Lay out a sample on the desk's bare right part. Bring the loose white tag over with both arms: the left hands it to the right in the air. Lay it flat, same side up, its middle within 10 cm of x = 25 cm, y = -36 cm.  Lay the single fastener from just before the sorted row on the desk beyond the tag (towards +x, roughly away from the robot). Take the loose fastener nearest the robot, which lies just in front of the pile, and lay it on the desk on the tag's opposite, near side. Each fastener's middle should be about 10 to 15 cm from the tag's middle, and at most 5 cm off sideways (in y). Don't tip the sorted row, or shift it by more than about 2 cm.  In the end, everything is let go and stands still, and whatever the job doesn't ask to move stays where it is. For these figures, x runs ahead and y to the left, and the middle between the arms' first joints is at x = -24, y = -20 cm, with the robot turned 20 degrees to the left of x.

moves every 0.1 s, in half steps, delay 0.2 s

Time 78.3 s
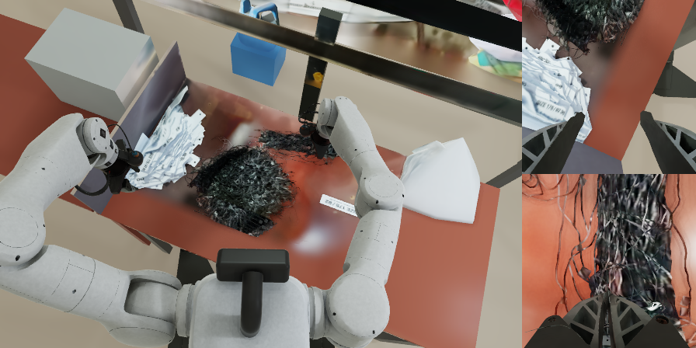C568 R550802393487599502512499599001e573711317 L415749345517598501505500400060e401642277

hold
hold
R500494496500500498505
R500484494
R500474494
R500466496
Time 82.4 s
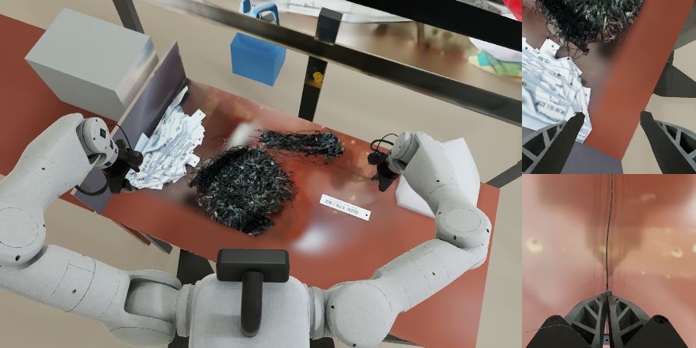C568 R601798363489599505538500593001e607693290 L415749345517598501505500400060e401642277

R500508500
R500508500
R500508500
R500506500
R500504500500500500514
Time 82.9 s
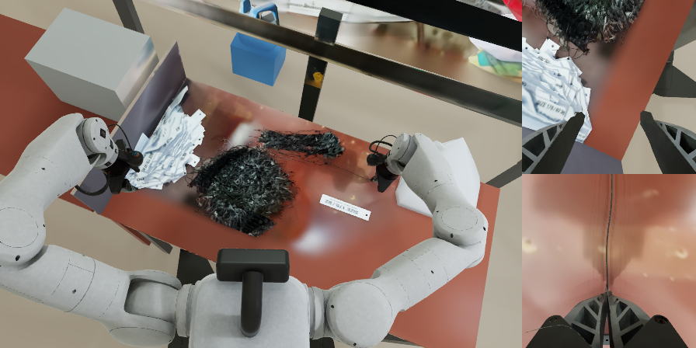C568 R601800363489599505538500593001e607694291 L415749345517598501505500400060e401642277

R500502500500500500513
R500502500500500500508
hold
hold
hold
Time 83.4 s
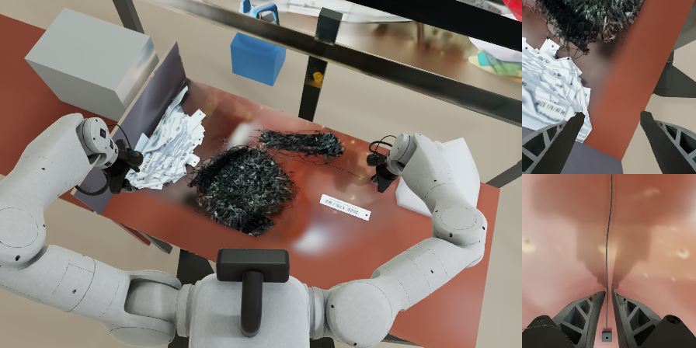C568 R601800363489599505538500593012e607694291 L415749345517598501505500400060e401642277

R500494500
R500486500
R502476500
R502470500
R502470500
R500482498
R502494498
hold
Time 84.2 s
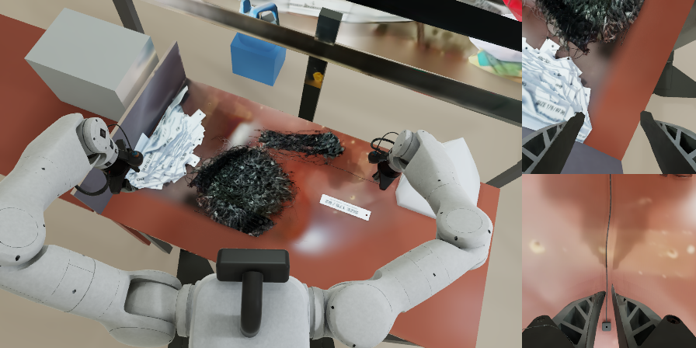C568 R601795363488599505538500593012e608692290 L415749345517598501505500400060e401642277

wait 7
R492498504e498498502
R469494518504496504500e495496510
R432488536509492510500e487494521
R397484550511490513500e480490531
R365478558513490515500e472488540
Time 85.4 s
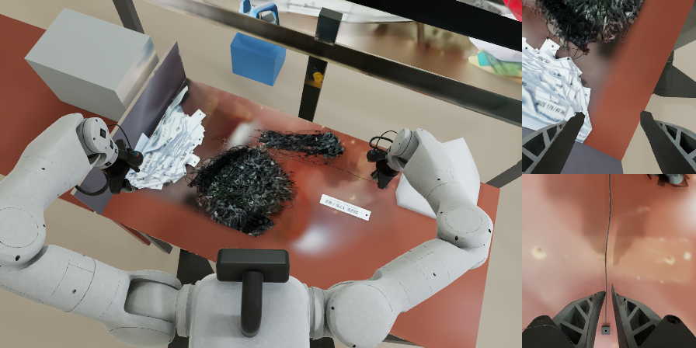C568 R597794365487599506537499593012e607691291 L415749345517598501505500400060e401642277

R339470560513488519500e465484546
R317464555513486521500e455480553
R300460546513486523500e447476555
R287458529509486523500e439472556
R284458511507486522500e433470556
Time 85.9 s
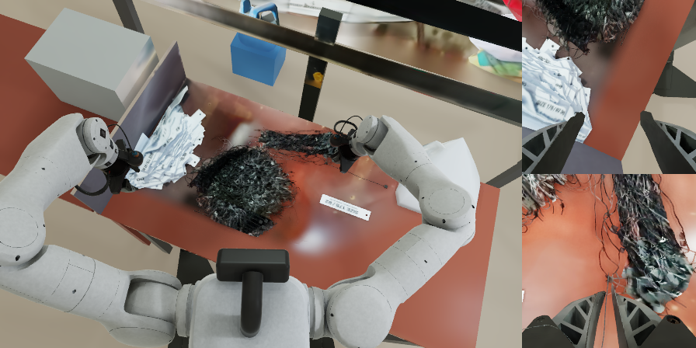C568 R564788378472595515530494595012e600688300 L415749345517598501505500400060e401642277

R283458493505488520500e425466553
R292464470501492518500e419464547
R303472452497494514500e414462543
R322484435494494508500e408464536
R341496421492496504500e406464530
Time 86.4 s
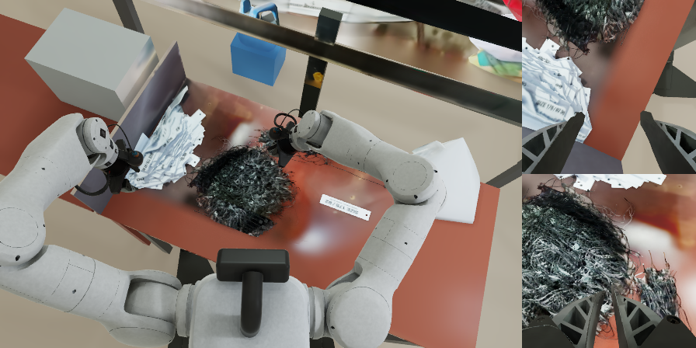C568 R505777379451585516523495597012e580680314 L415749345517598501505500400060e401642277

R364508410490500499500e405464522
R390520404492502492500e405466514
R416528401491502488500e406468506
R442538401491504485500e410472499
R462542408493504480500e414476495
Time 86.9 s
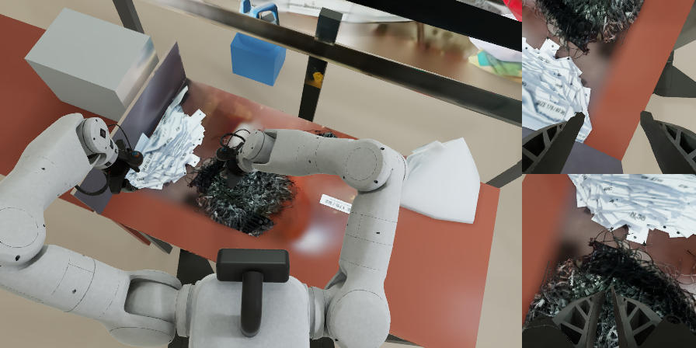C568 R469777358450586510525503597012e557671320 L415749345517598501505500400060e401642277

R483544413495504478500e419480491
R499544424497506478500e427484488
R512540433497506478500e437488486
R517534445499504480500e447490487
R520528459501502484500e457492489
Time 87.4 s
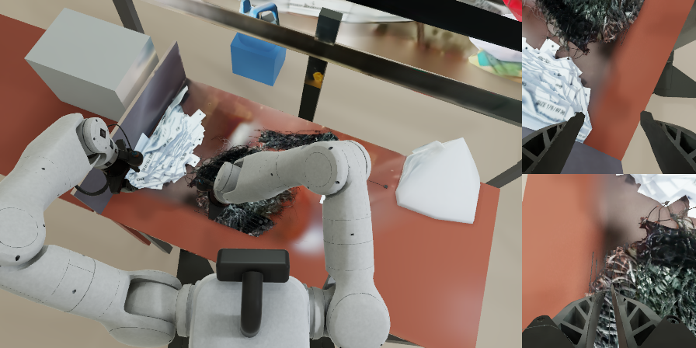C568 R463788337466594508531504595012e537666319 L415749345517598501505500400060e401642277

R518522469501502488500e467496490
R511512483500502492500e482498493
R504504492e492500498
hold
hold
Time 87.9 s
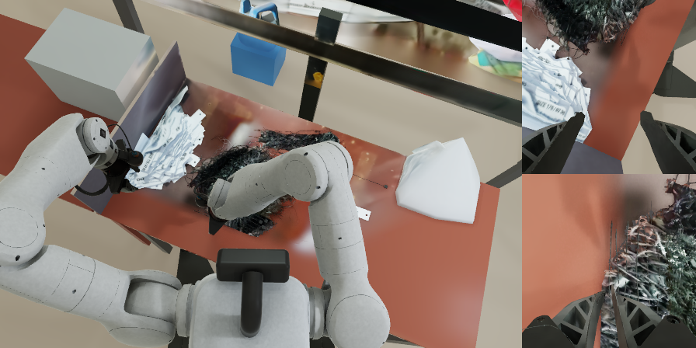C568 R467793329477597508534500594012e528664317 L415749345517598501505500400060e401642277

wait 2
R498506500
R496510500
R494514500
R494514500e517530517
R496510500e525530519
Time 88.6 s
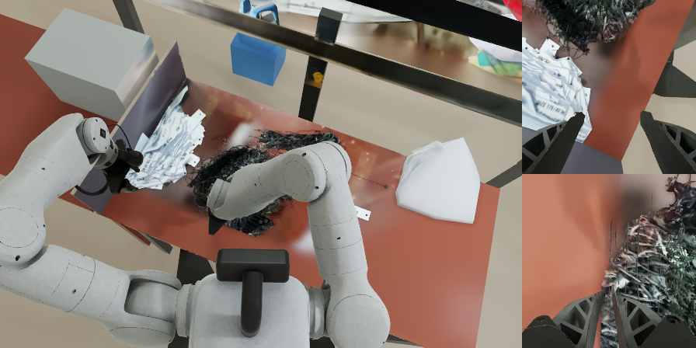C568 R467794329477597508534500594012e528665317 L415749345517598501505500400060e401642277

R494508496
R494510498
R496510500500502500500
R498510498e515522511
R498510498e519524511
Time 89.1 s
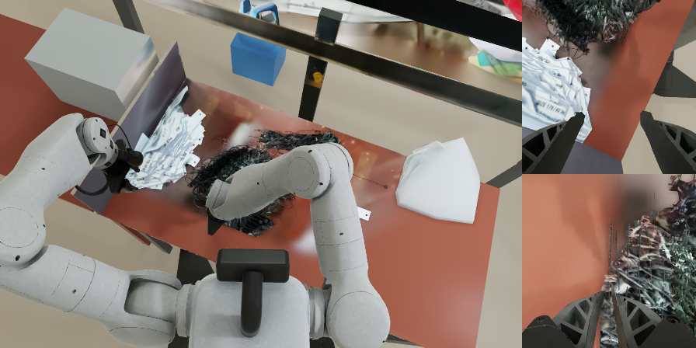C568 R466796330477597508534500594012e530670319 L415749345517598501505500400060e401642277

R498508496
R498508498
R500506500
R500508500
R500506500e512518507
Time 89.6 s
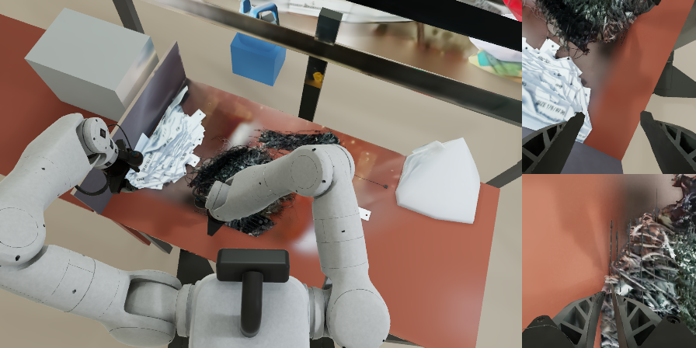C568 R466798330478597508535500594012e532673321 L415749345517598501505500400060e401642277

R500506500e514520507
R498506498
R498506498
R498506498
R498506498
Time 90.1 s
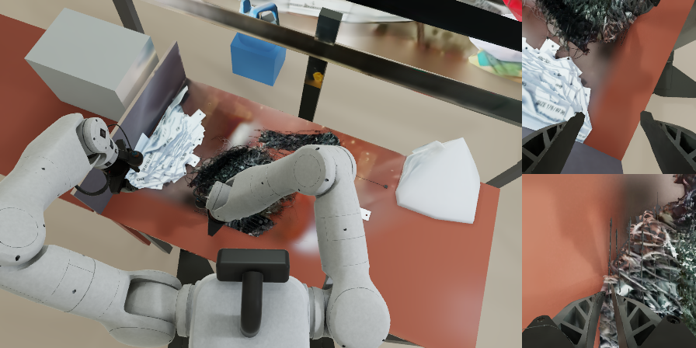C568 R466799330478597508535500594012e534676322 L415749345517598501505500400060e401642277

R500508498
R500508500e510516505
R500508500e512518505
R498504498
hold
